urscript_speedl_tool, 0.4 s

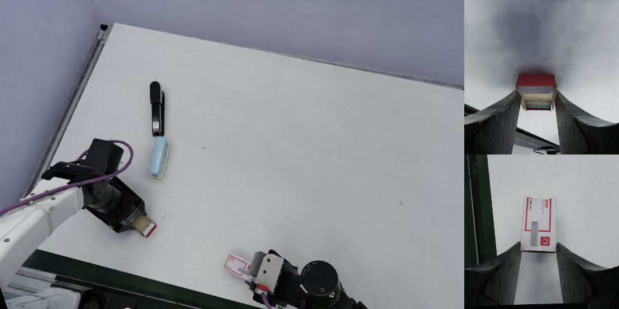R 50 696 -15, -80 51 31, 38 3 92, 43. L -239 747 112, 4 100 -3, 60 0 80, 38. Camera 763, 0 94 35, 100 0 0

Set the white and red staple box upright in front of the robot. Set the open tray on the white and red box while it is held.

speedl(in_tool([0.030, 0.113, 0.087, -1.20, -0.13, 0.64]), a=5) # right
rq_move(155) # right
speedl(in_tool([-0.071, 0.145, -0.133, 0.00, 0.01, 0.41]), a=5) # left
rq_move(169) # left
